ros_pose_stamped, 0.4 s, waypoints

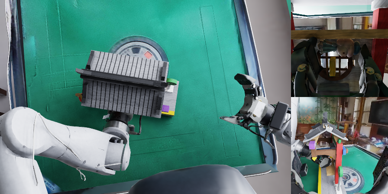R 339 -207 308, 45 81 37, 86 -51 8, 120. L 432 71 121, 85 -26 -46, 29 96 0, 62. Camera 216 33 1147, 17 -2 -98, -13 -99 0
right_pose: {position: {x: 0.3392, y: -0.2066, z: 0.3083}, orientation: {x: -0.470, y: -0.307, z: -0.730, w: 0.390}}
right_gripper: {position: 0.1201}
left_pose: {position: {x: 0.4321, y: 0.0708, z: 0.1211}, orientation: {x: 0.124, y: 0.844, z: -0.076, w: 0.516}}
left_gripper: {position: 0.0622}

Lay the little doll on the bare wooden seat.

right_gripper: {position: 0.1202}
left_pose: {position: {x: 0.4338, y: 0.0708, z: 0.1203}, orientation: {x: 0.124, y: 0.842, z: -0.075, w: 0.520}}
left_gripper: {position: 0.0787}
